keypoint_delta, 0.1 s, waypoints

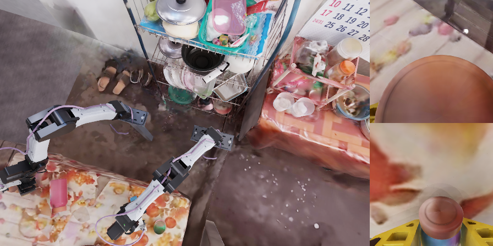R -239 1071 -144, -13 98 11, -93 -9 -35, 32. L -770 1014 -49, -67 59 -44, -55 -1 83, 68. Camera 868, 0 97 24, 100 0 0

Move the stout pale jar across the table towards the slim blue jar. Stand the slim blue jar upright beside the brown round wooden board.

R502472501473496492533503515 L502476502523502467478502534
